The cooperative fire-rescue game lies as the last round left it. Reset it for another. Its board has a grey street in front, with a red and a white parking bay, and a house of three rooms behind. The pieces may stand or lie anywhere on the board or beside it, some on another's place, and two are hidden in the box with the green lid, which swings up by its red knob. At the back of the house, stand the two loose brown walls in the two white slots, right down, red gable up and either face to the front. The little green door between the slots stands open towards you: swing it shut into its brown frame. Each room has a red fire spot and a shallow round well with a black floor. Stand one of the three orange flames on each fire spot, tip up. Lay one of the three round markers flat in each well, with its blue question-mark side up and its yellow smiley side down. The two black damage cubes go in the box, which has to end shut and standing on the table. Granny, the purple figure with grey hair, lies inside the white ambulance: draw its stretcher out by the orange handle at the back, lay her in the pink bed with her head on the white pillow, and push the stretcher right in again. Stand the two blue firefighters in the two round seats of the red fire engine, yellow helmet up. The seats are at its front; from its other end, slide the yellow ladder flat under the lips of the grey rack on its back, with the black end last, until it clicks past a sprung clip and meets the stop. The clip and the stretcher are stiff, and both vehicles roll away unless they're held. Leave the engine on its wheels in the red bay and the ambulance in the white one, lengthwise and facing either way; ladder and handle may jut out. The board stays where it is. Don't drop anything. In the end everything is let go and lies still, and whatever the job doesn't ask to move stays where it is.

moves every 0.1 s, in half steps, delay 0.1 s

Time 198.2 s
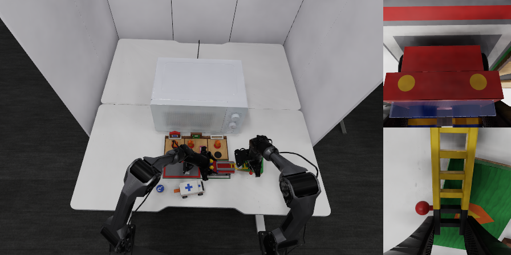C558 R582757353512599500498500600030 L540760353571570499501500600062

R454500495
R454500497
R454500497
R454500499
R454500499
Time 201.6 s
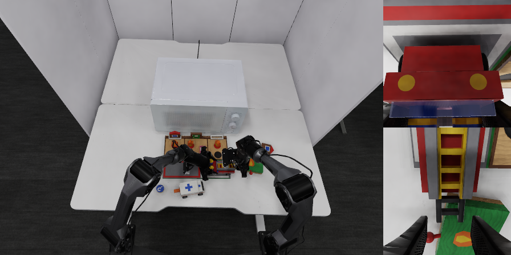C558 R568749352509599508507491599043 L540760353571571500501500600062

R517438461524576526500 L496470502506500498490
R521446452522584531500 L484452503506498496490
R523452450522588535500 L472434502508496493490
R521454452523586539500 L434436505504486496490
R521454454523586541500 L400444509498478500490
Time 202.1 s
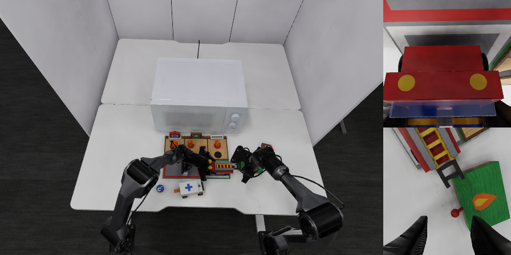C558 R573737342498597524562483577043 L535756352571571502499498600062

R521454456525580542500 L374460511498480502490
R521454458525574542500 L362470510500486502490
R517458463525562538500 L366474505506502500490
R516460467524550534500 L374474499512514497490
R512468473520536527500 L393480495512518495490
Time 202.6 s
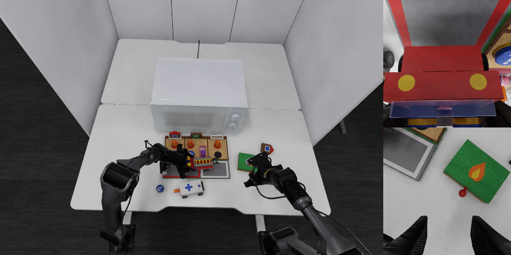C558 R577727332489589544594494535043 L507753355568573507491498600062

R511474479517526521500 L409486494510518493490
R505484492511514513500 L439506492502516494490
R502490500507508508500 L465520490496514494490
R498494504 L485526491492508497490
R498496504 L497524490490506497490
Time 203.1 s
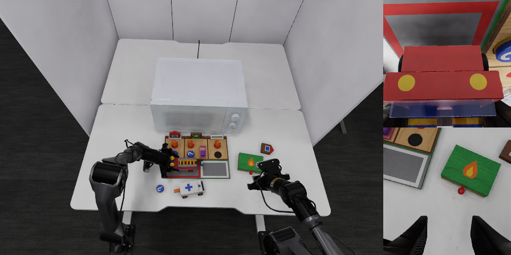C558 R578724329487585552597500524043 L493758355569572502500497600062

R498496504 L504506494494504496490
R496498504 L506492498
R498498504 L504488498
L504488498
L504488498
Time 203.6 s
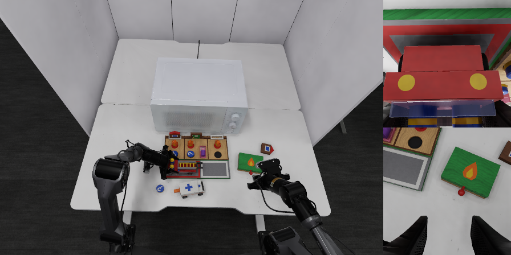C558 R578724330487584552597501523043 L493760354569572500501500600062

L504488498
L502488498
L502490498
L502492500
L502492502
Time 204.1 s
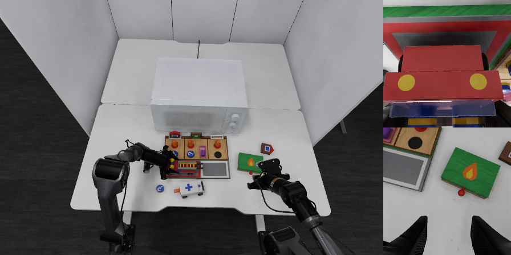C558 R578724330487584552597501523043 L493759354570571498502500600062

L500494502
L500494502
hold
hold
hold
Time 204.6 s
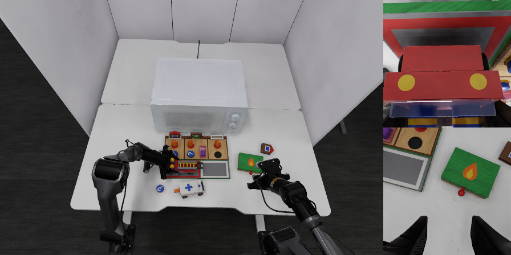C558 R578724330487584552597501523043 L494759354570571499502500600062

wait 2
L502506502
L502510502500498498490
L502514502
L502518502
L500518500
L500516500
L498514500
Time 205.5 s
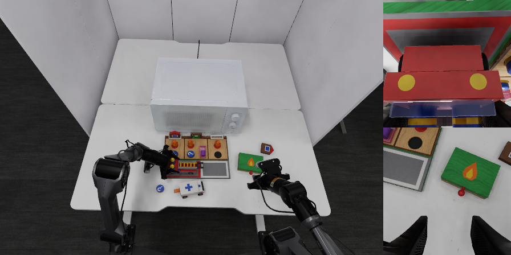C558 R578724330487584552597501523043 L494759354571570499502499600062

L498512500
L498512500
L498512500
L498510500
L498508498
L498506498
L498506498
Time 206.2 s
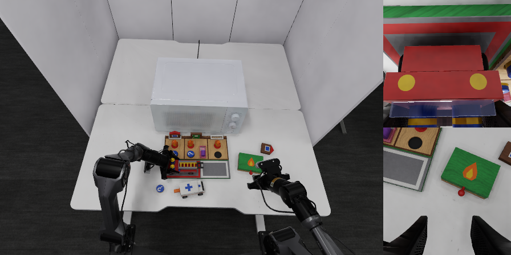C558 R578724330487584552597501523043 L494760355572570499501500600062

L498504498
L498504498
L498504498
L498504498
L498504498
L498504498
L498504498
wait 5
L500502500500500500516
L500502500500500500516
L500500500500500500510
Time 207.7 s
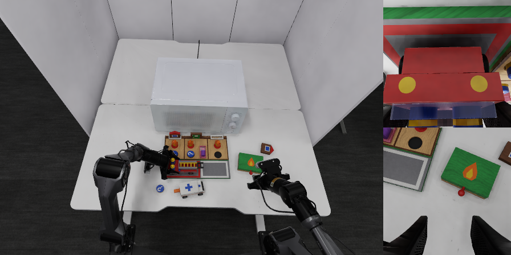C558 R578724330487584552597501523043 L494760354571570500501499600076

hold
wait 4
L492484501504498500500
L484468501506494500500
L478446502524492506500
L476430500541492513500
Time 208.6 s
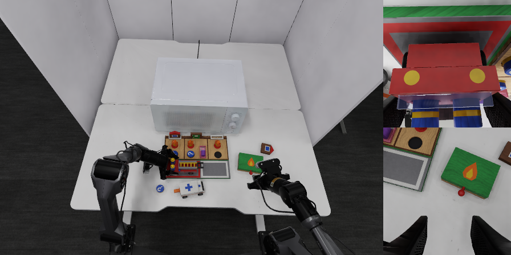C558 R578724330487584552597501523043 L492757354571570504499495600076

L483432493560498526500
L493438488573504537500
L492460468576512551500
L481478453576514559500
L470494444571520563500
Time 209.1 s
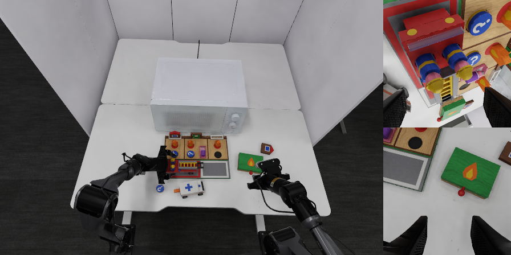C558 R578724330487584552597501523043 L490746349552577537510452587076

L462502441567526568500
L469502454558526560500
L474502468540522551500
L470506466536524558500
L465514454537532566500
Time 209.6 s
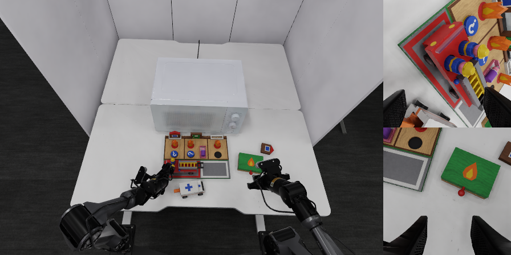C558 R578724330487584552597501523043 L484748338529577557547437561076

L462518450541540573500
L465516456541544575500
L467514460539548575500
L470516468535544574500
L472518474533542574500
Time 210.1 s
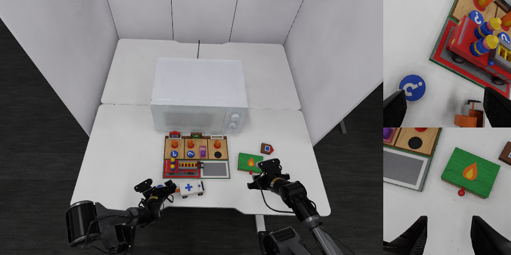C558 R578724330487584552597501523043 L477752327512571570589462524076

L479518487529532564500
L484516497526524556500
L488516505519514543500
L491516509512506533500
L497508508507502518500
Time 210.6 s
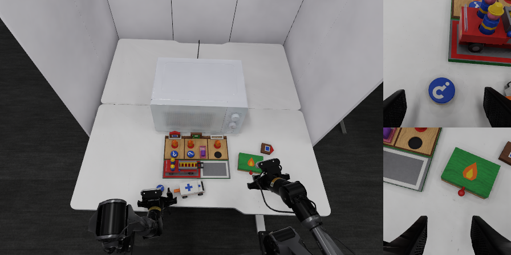C558 R578724330487584552597501523043 L473757325498563578600497505076

L504500506505502508500
L506494506
L506494506
L506494504
L506494504
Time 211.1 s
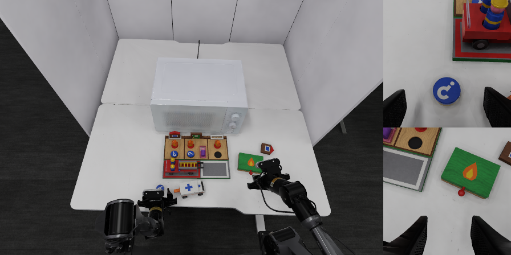C558 R578724330487584552597501523043 L473758326496562578600500505076

L504494504
L502496502
hold
hold
hold
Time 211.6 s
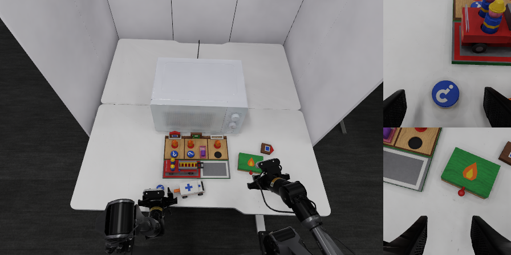C558 R578724330487584552597501523043 L473757326496561579600500505076

L501512508502500500478
L501522516502500500478
L502534524502500498489
L502540528
L502536526
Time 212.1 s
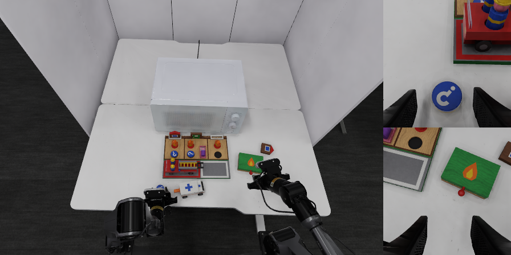C558 R578724330487584552597501523043 L473762329495560579600502505055

L502530522
L503518514
L503508508
L502502504
hold
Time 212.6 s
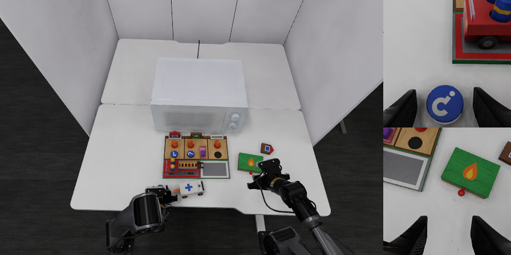C558 R578724330487584552597501523043 L473766331496560580600501504055

hold
L500500502500498498470
L500500502500498498470
L500500500500500500484
L500500500500500500491
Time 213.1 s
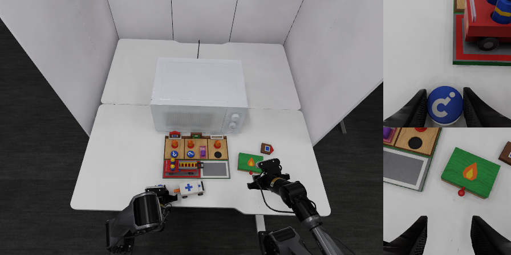C558 R578724330487584552597501523043 L473766332496560580600500505035

L500500500500500500491
L500500500500500500491
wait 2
L500482500501500492490
L502464500503500486490
L512430503504504468490
L516408505503508454490
L547404513503516452490
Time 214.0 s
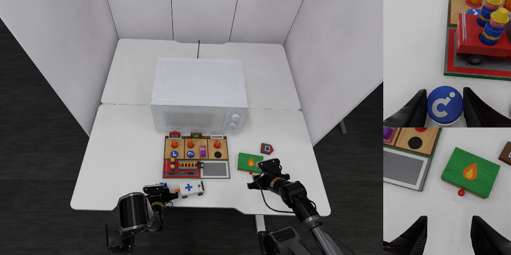C558 R578724330487584552597501523043 L476756333507558581598482504035

L578408521503524456490
L609434539500532474490
L632452555499536488490
L641472566500542502490
L641488568501546512490
